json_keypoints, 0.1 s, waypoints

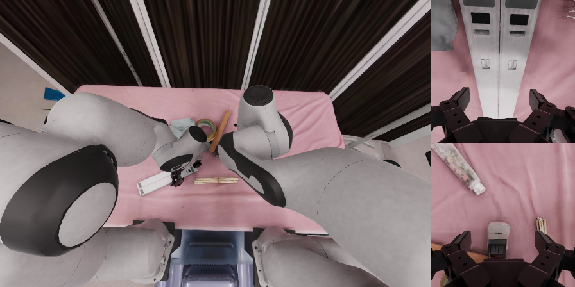R 361 -112 179, 0 -9 -100, -100 6 0, 85. L 255 212 35, -26 44 -86, -88 -48 2, 80. Camera 93 6 871, 36 1 -93, 5 -100 1
{"right": {"points": [361.6, -101.5, 298.7, 413.7, -115.3, 179.4, 309.0, -108.9, 179.0]}, "left": {"points": [285.9, 159.0, 137.8, 211.1, 188.0, 35.6, 298.4, 236.3, 34.0]}}

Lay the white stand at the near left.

{"right": {"points": [360.3, -101.6, 299.1, 413.2, -114.7, 180.0, 308.5, -108.1, 179.0]}, "left": {"points": [282.6, 164.9, 127.1, 208.7, 193.8, 24.2, 296.3, 242.0, 23.3]}}
